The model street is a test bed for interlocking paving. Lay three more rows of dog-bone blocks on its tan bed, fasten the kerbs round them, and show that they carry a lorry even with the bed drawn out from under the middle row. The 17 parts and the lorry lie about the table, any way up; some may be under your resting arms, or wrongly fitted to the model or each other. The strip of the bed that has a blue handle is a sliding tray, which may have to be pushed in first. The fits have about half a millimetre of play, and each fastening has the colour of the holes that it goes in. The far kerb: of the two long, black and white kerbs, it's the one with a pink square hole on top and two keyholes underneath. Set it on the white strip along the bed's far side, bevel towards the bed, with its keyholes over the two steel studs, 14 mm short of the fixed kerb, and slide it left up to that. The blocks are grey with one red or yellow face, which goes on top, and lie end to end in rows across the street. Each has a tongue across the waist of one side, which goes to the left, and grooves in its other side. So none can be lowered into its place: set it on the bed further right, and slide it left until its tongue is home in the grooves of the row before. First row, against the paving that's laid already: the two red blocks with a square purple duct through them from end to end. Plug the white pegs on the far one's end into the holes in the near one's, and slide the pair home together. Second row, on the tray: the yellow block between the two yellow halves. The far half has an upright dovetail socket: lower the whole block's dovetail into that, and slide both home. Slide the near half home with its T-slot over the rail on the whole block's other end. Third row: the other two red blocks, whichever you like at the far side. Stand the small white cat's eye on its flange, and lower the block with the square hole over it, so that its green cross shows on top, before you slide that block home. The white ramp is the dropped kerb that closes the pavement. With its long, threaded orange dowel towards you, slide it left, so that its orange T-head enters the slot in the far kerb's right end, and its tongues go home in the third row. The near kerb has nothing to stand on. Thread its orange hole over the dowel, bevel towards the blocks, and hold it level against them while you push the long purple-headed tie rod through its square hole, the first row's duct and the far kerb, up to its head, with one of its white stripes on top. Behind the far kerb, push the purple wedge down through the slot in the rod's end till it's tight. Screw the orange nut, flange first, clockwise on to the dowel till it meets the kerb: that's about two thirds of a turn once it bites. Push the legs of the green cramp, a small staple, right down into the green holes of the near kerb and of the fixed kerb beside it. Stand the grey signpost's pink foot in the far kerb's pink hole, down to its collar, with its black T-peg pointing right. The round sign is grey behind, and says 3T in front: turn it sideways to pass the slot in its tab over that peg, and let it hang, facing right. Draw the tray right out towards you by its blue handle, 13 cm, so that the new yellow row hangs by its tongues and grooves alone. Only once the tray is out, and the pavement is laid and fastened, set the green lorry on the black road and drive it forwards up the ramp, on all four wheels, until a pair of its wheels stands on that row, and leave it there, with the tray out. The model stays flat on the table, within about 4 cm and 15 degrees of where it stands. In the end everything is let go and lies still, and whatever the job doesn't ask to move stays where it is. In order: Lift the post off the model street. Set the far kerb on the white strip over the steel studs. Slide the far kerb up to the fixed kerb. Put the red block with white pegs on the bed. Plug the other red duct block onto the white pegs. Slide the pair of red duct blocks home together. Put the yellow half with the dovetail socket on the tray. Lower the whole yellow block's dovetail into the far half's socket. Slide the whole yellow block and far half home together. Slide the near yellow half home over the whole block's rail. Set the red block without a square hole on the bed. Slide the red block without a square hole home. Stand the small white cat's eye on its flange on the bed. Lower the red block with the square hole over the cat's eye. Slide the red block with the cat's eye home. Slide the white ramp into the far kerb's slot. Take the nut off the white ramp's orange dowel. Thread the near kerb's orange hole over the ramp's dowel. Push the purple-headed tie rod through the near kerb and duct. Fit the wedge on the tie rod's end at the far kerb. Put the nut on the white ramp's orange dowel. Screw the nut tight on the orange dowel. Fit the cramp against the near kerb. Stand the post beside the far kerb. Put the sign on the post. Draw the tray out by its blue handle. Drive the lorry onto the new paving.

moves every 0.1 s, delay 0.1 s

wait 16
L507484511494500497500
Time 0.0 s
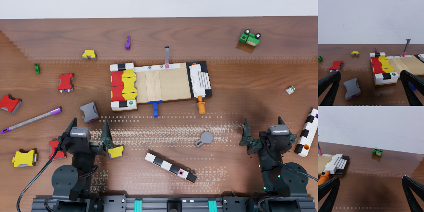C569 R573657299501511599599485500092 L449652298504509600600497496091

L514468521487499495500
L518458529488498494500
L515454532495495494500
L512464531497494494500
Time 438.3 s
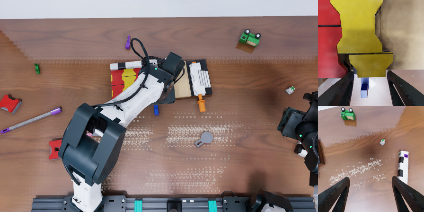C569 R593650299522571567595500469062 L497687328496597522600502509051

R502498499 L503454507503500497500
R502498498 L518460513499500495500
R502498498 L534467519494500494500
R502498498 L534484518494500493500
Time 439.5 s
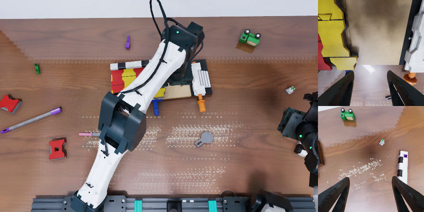C569 R593650299523571567595500468062 L510676336497600504599503510051

R502499499 L507526494495501498500
R502499499 L507520495496501497500
L506520494496501497500
L506519494496501497500
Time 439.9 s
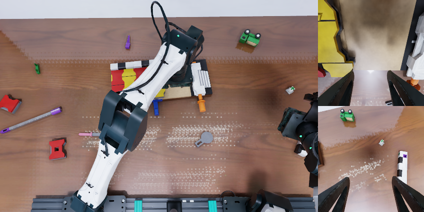C569 R594649299523570567595500467062 L511681336497600503599503510051

L506517494496501497500
L507514495497501497500
L507515495497501497500
L506515495497501497500
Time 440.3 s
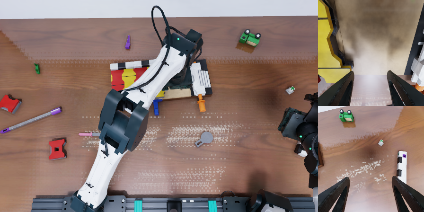C569 R594649298524570567594500467062 L511684336497600503599503510051

L506512495497501497500
L506509495497501497500
L507507495497501497500
L507507495497501497500
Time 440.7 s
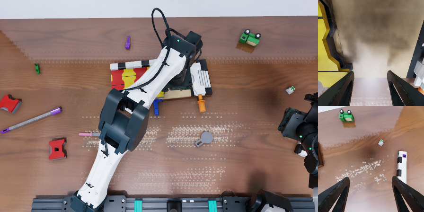C569 R594649298524570567594500467062 L511686336497600502599503510051

L507507495497501497500
L507507495497501497500
L507507495497501497500
L506507496498501497500
L503507497
L501504497
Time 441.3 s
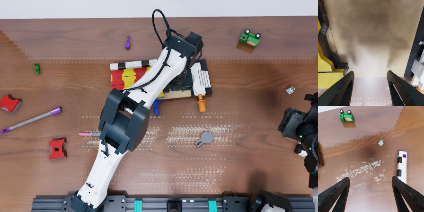C569 R594649298524570567594500467062 L512687335499600501600501510051

hold
hold
hold
L496501500
L491500501499500500500
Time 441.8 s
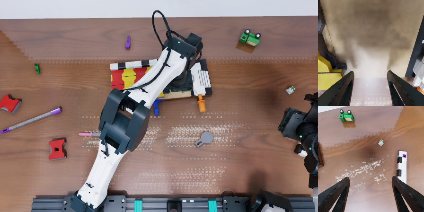C569 R594649298524570567594500467062 L512688335500600500600500510051

L487498500
L487495501
L485494502
L482494502
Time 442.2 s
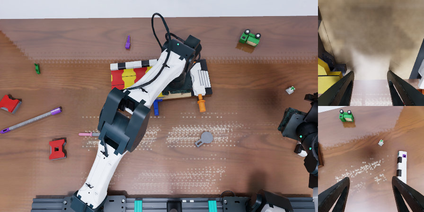C569 R594649298524570567594500467062 L511690334500600499600500509051

L483494502
L482494503
L482494503
L482493504
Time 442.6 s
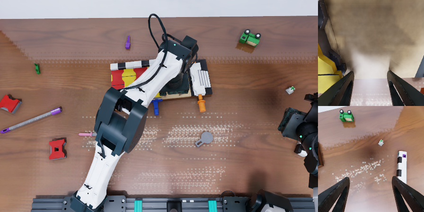C569 R594649298524570567594500467062 L509690333500600499600500509051

L485494504
L487493505
L488493505
L488493505
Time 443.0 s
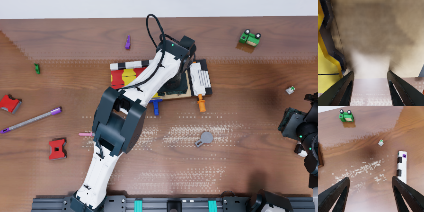C569 R594649298524570567594500467062 L508690333500600498600500508051

L488494505
L488493505
L488494504
L488494505502498502500
L488494505502498502500
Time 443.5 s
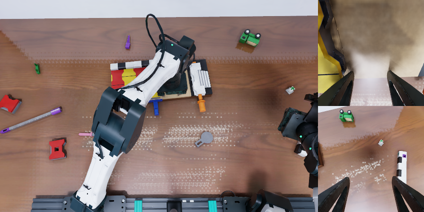C569 R594649298524570567594500467062 L508690333501600498600499508051

L488494505502498502500
L488494505502498502500
L488494505502498502500
L488494505502498502500
L488494505502498502500
L489494505502498502500
L489494506502498502500
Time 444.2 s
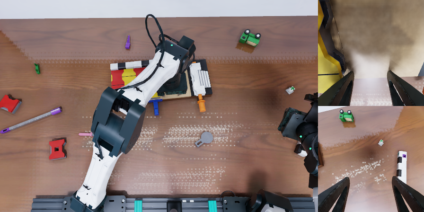C569 R594649298524570567594500467062 L508689333502600498600498508051

L489494506502498502500
L489494506502498502500
L489494506502498502500
L489494506502498502500
L489494506502498502500
L489494506502498502500
L489494506502499502500
L490494506503499503500
L490495505503499503500
L490497505502499503500
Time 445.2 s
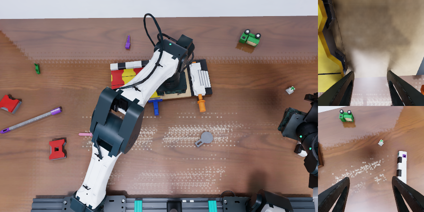C569 R594649298524570567594500467062 L508689333503600498600497508051

L491498504502499503500
L491498504502499503500
L491498504502499503500
L502494504502499504500
L512490504501500504500
L512474505502500503500
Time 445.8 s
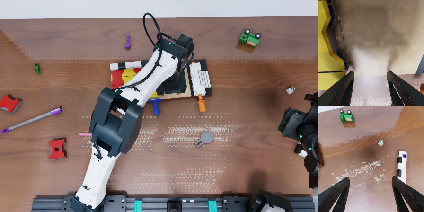C569 R594649298524570567594500467062 L507687333502600499600498509051

L514468505
L506467508501498499534
L498469516502496498534
L487484522502494497515
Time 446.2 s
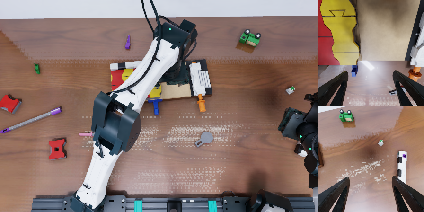C569 R594649298524570567594500467062 L505672335498600501599502511076

L479498524502493498500
L477506522500493498500
L490508513500497498500
L491507513500497498500
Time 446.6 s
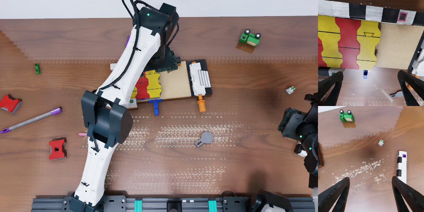C569 R594649298524570567594500467062 L493667343497600504598502522084

L488506512500497498500
L480504516501496498500
L488504513501498498500
L487503513501498498500
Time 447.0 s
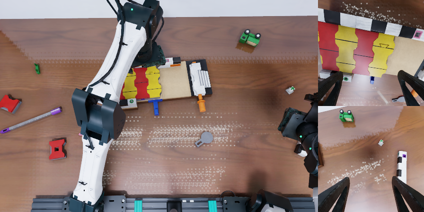C569 R594649298524570567594500467062 L483666347496600504595502530084

L487501513502498497500
L480500516502496497500
L487501512502498497500
L487500512502498497500
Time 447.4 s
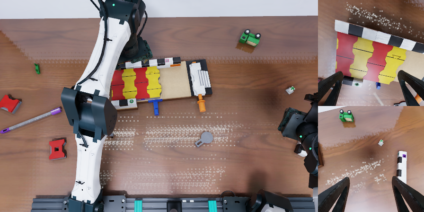C569 R594649298524570567594500467062 L473665351495600506593502537084

L486501510501498498500
L479500512502496498500
L487501511502498498500
L485502509502498498500
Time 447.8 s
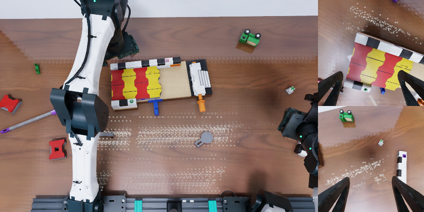C569 R594649298524570567594500467062 L462663354494600508590502544084

L484501509502498498500
L477499510502496498500
L485499509502498498500
L485500509503498498500
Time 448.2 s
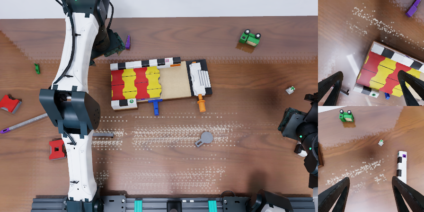C569 R594649298524570567594500467062 L451662355493599509586502550084

L483504507502498498500
L476504505502497498500
L485502505502498498500
L484499504503498498500
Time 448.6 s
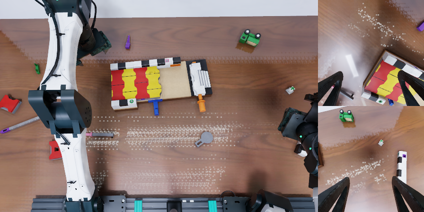C569 R594649298524570567594500467062 L439663356492599509582502557084

L483497505504498498500
L478497504504497498500
L472497503505496499500
L471498503505496499500
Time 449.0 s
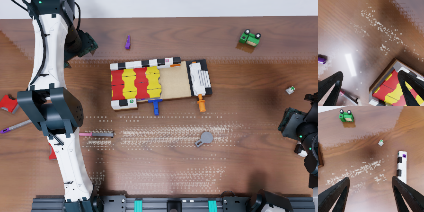C569 R594649298524570567594500467062 L428665356490599508578502563084

L476498503505497499500
L477499502505497500500
L476501501505497500500
L479500501504497500500
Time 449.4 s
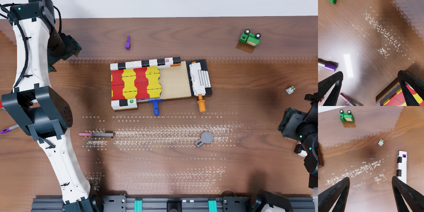C569 R594649298524570567594500467062 L414667354488599509572502570084

L477500499504497500500
L476502498505497500500
L479503498504498499500
L478501495504497500500
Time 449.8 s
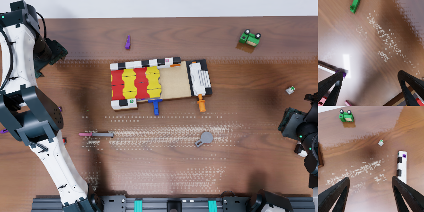C569 R594649298524570567594500467062 L402670351486599509566503575084

L477501495505497500500
L481501495505497500500
L479502494505497500500
L479502493505497501500
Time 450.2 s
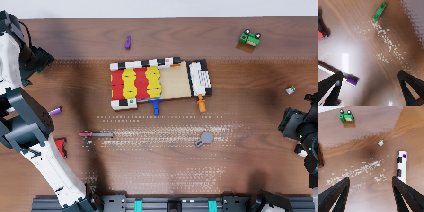C569 R594649298524570567594500467062 L390673346483598509559502581084

L481501493504498501500
L480501491504497501500
L479502490505497501500
L481502491504497501500
